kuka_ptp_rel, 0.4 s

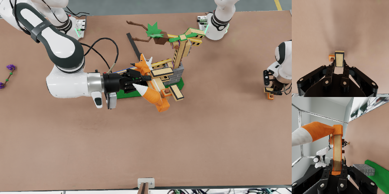R joints -10 35 51 -89 60 130 -25, 566 29 414, -15 96 -25, 20 -21 -96, 31. L joints 27 19 1 -134 38 160 94, 475 800 46, 5 27 -96, -99 17 0, 31. Camera 867 30 1046, -34 -1 -94, 2 100 -2

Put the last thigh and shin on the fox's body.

R: GRIP(0.4)
L: PTP_REL {A1 -0.10, A2 0.49, A3 0.15, A4 0.19, A5 0.39, A6 0.26, A7 -0.41}
L: GRIP(0.0)
